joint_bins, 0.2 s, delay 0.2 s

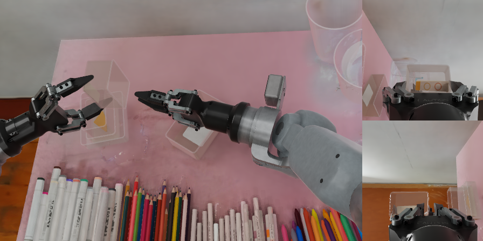R joints -17 71 -66 38 125 -27 -60, 496 74 138, 25 97 0, 0 0 -100, 21. L joints 17 -43 68 -61 -135 21 59, 491 135 182, 50 -86 0, -1 0 100, 87. Camera 145 -205 871, 37 25 -89, 10 -97 -23

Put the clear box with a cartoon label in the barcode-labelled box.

128 129 129 130 130 130 132 53 128 128 128 128 128 128 128 200
